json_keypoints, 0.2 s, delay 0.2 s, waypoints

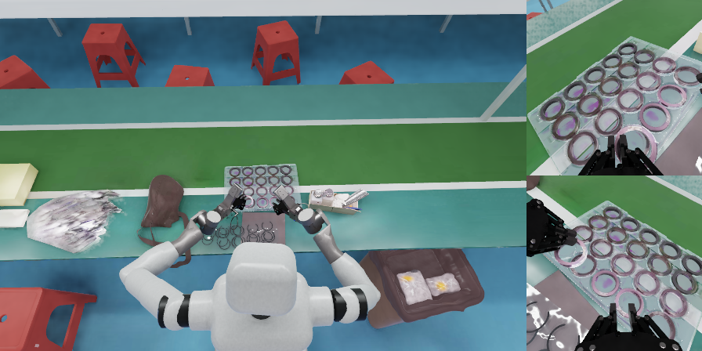R 504 -86 85, 63 46 -62, 65 -75 11, 16. L 543 65 76, 69 -52 -51, -66 -74 -14, 7. Camera -149 9 1359, 53 -3 -85, -3 -100 1
{"right": {"points": [427.7, -140.7, 159.3, 492.2, -72.5, 82.5, 515.5, -99.4, 86.5]}, "left": {"points": [460.7, 127.3, 137.6, 534.4, 55.4, 74.6, 552.0, 75.0, 78.3]}}

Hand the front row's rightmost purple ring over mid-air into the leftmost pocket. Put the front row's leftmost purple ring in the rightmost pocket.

{"right": {"points": [437.2, -118.0, 126.1, 523.8, -91.7, 45.4, 527.4, -126.5, 45.5]}, "left": {"points": [442.9, 133.0, 120.2, 542.2, 113.7, 54.8, 545.2, 133.3, 56.6]}}
